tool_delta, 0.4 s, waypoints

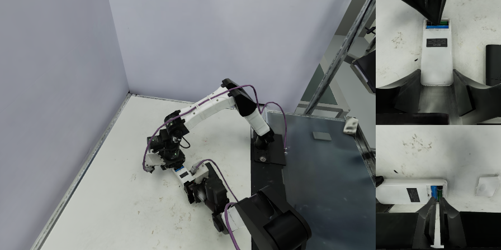R -40 787 500, -11 99 -8, -54 1 84, 4. L 22 808 419, -52 38 77, 83 -1 56, 54. Camera 826, 1 73 68, 100 -1 0

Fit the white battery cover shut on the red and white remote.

R505539480484513559528 L471498495501489501466
